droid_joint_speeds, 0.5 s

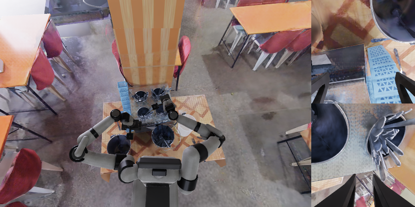R joints -46 41 -56 -125 -55 43 -70, 524 -43 327, 62 6 -78, 70 41 59, 22. L joints 51 114 81 -133 13 -49 -82, 307 188 268, 1 1 -100, -2 100 1, 89. Camera -121 23 1398, 50 0 -87, 4 -100 2

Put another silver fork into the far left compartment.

[0.00, 0.23, -0.13, -0.12, -0.13, -0.05, 0.10, 0.75, 0.00, 0.00, 0.00, 0.00, 0.00, 0.00, 0.00, 0.00]
